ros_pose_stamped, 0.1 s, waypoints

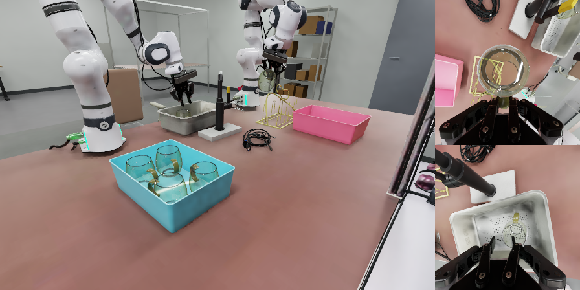R 30 -92 149, 5 23 -97, -8 -97 -24, 44. L 296 293 276, -38 21 -90, -88 -37 29, 18. Camera 990 -823 429, -64 65 -40, 71 70 1
right_pose: {position: {x: 0.0301, y: -0.0922, z: 0.1491}, orientation: {x: -0.992, y: 0.043, z: -0.018, w: 0.119}}
right_gripper: {position: 0.0437}
left_pose: {position: {x: 0.2960, y: 0.2929, z: 0.2764}, orientation: {x: 0.799, y: -0.559, z: -0.221, w: 0.024}}
left_gripper: {position: 0.0179}

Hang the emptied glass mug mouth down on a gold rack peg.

right_pose: {position: {x: 0.0220, y: -0.0884, z: 0.1450}, orientation: {x: -0.991, y: 0.051, z: -0.005, w: 0.120}}
right_gripper: {position: 0.0440}
left_pose: {position: {x: 0.3238, y: 0.3481, z: 0.2514}, orientation: {x: 0.755, y: -0.638, z: -0.148, w: 0.037}}
left_gripper: {position: 0.0004}
